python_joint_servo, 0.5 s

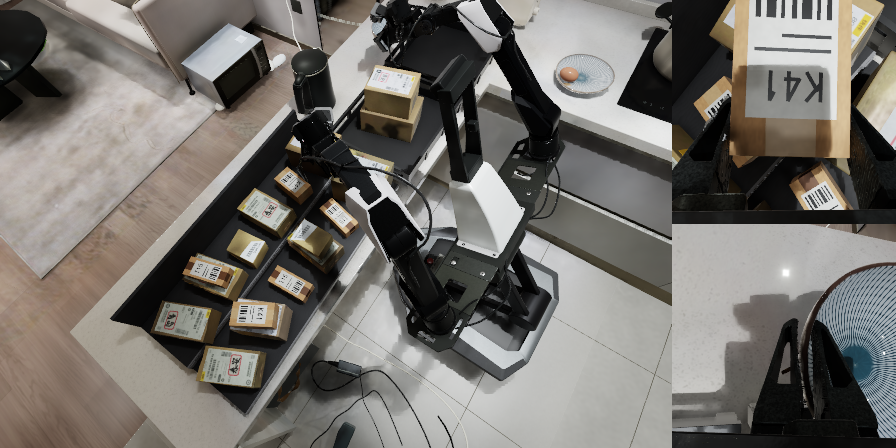R joints 2 113 -107 5 -11 -10, 607 -341 131, 80 -15 -57, -1 -97 25, 7. L joints -23 85 -92 30 2 34, 431 197 219, 62 -35 -70, -68 -68 -26, 56. Camera -2 564 929, 33 -28 -90, -79 -60 -11
right.servo_j([0.041, 1.965, -1.866, 0.094, -0.187, -0.180])
right.gripper.move(0.007)
left.servo_j([-0.408, 1.479, -1.611, 0.521, 0.028, 0.596])
left.gripper.move(0.056)

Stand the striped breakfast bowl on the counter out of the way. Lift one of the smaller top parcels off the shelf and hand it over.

right.servo_j([0.113, 2.254, -2.231, 0.189, -0.272, -0.103])
right.gripper.move(0.000)
left.servo_j([-0.675, 1.590, -1.829, 0.678, -0.046, 1.016])
left.gripper.move(0.015)
